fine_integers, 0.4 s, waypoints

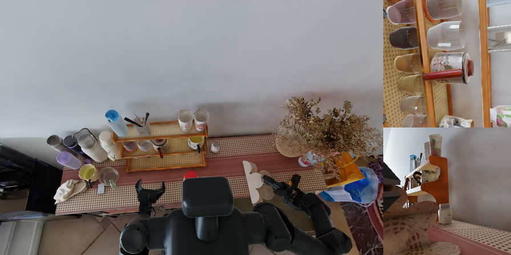R 243 -381 341, 60 80 7, 0 9 -100, 9. L 250 237 409, 95 -12 -29, -13 -99 -2, 107. Camera 6 55 1490, 44 -3 -90, -4 -100 1
24300,-38068,34110,-14288,5186,-4704,912,24999,23654,40886,24660,-1775,18392,10660

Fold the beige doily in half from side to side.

24678,-40369,31292,-14348,5209,-4726,0,24999,23654,40886,24660,-1775,18392,10660
